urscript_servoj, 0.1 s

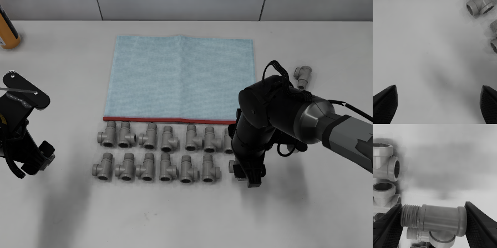R joints 35 113 -71 3 55 116, 293 -106 56, -3 3 -100, -100 -8 3, 55. L joints -7 81 -48 3 45 26, 289 274 128, 26 -1 -97, -55 -82 -14, 79. Camera 38 -5 703, 46 1 -89, 2 -100 0
servoj([0.6030, 1.9658, -1.2389, 0.0522, 0.9623, 2.0212]) # right
rq_move(114) # right
servoj([-0.1268, 1.4122, -0.8431, 0.0461, 0.7882, 0.4455]) # left
rq_move(52) # left

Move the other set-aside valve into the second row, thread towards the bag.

servoj([0.6087, 1.9501, -1.2432, 0.0697, 0.9731, 2.0219]) # right
rq_move(219) # right
servoj([-0.1145, 1.4033, -0.8470, 0.0507, 0.7840, 0.4374]) # left
rq_move(49) # left
